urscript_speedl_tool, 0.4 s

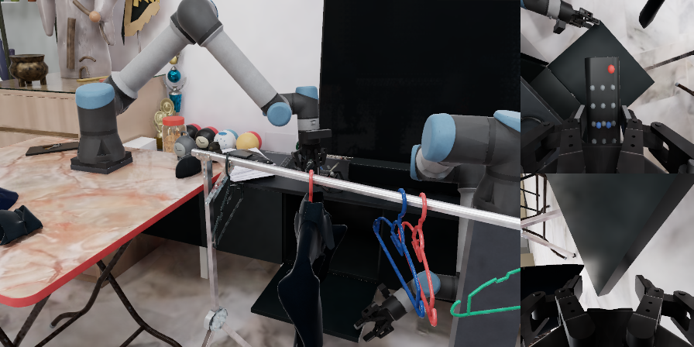R 344 1028 1332, -80 55 -23, 52 84 17, 62. L 178 556 1584, 6 98 -16, -92 -1 -39, 38. Camera 1229, 0 33 94, 100 0 0

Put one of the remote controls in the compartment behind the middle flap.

speedl(in_tool([0.026, -0.156, -0.121, -0.07, 0.05, -0.04]), a=5) # right
rq_move(69) # right
speedl(in_tool([0.000, 0.000, 0.000, 0.00, 0.00, 0.00]), a=5) # left
rq_move(255) # left
